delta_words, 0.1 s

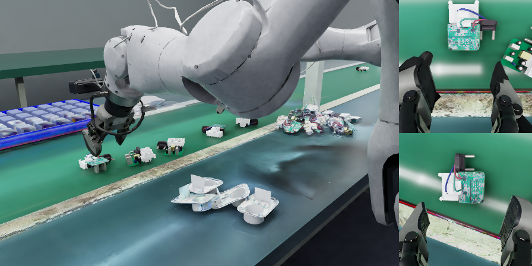R 77 278 1096, -50 86 12, 44 13 89, 83. L -215 277 783, -40 84 38, 69 0 73, 60. Camera 355, 0 31 95, 100 0 0

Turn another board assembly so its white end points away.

R left 7 down 21 near 3 tipaway 0 close 1 L open 1
